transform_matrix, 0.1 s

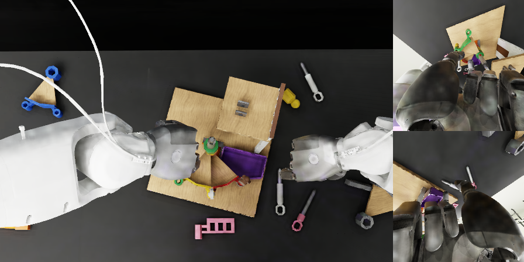R 370 -193 79, 4 -3 -100, -20 -98 2, 30, tips -50 -75 196, -46 -113 196, -26 -77 96, -8 -80 90, 10 -86 79. L 375 80 217, 23 8 -97, 26 -97 -2, 17, tips -45 82 192, -43 107 191, -25 79 99, -6 81 93, 14 87 84. Camera 260 33 1030, 20 0 -98, 2 -100 0
right matrix: 0.978 -0.203 0.038 0.370 -0.202 -0.979 -0.028 -0.193 0.043 0.020 -0.999 0.079; gripper: 0.030; thumb: -0.050 -0.075 0.196; index: -0.046 -0.113 0.196; middle: -0.026 -0.077 0.096; ring: -0.008 -0.080 0.090; little: 0.010 -0.086 0.079
left matrix: 0.938 0.257 0.231 0.375 0.244 -0.966 0.083 0.080 0.245 -0.022 -0.969 0.217; gripper: 0.017; thumb: -0.045 0.082 0.192; index: -0.043 0.107 0.191; middle: -0.025 0.079 0.099; ring: -0.006 0.081 0.093; little: 0.014 0.087 0.084

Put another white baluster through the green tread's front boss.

right matrix: 1.000 -0.010 -0.003 0.322 -0.010 -1.000 -0.007 -0.160 -0.002 0.007 -1.000 0.040; gripper: 0.031; thumb: -0.049 -0.075 0.196; index: -0.046 -0.112 0.196
left matrix: 0.939 0.255 0.231 0.375 0.242 -0.967 0.084 0.080 0.245 -0.023 -0.969 0.217; gripper: 0.020; index: -0.043 0.106 0.191
